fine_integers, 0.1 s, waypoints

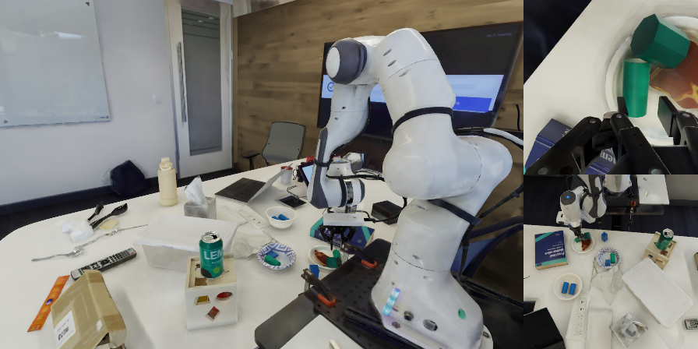R 314 -243 61, -11 -5 -99, 78 62 -12, 35. Camera -100 559 650, 69 -64 -34, -67 -74 4
31370,-24341,6085,-13281,-27605,1430,3474

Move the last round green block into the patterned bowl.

31440,-25025,3501,-13518,-27699,1528,3494
